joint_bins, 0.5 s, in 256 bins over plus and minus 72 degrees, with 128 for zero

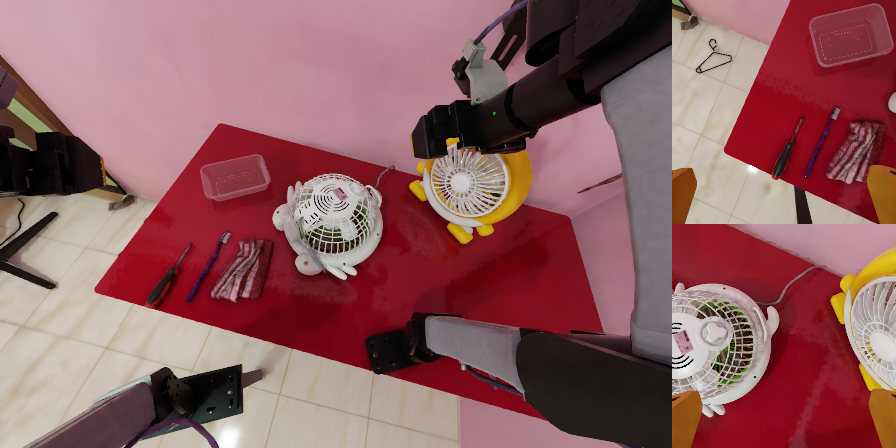R joints -13 78 98 -83 -7 -12, 280 -277 308, 48 1 -88, 0 -100 -1, 93. L joints 12 76 98 -83 6 12, 275 275 315, 50 1 -86, -2 -100 -2, 93. Camera 25 -7 568, 46 -19 -87, -20 -97 10

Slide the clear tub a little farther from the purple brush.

128 128 128 128 128 128 255 120 147 120 145 130 113 203
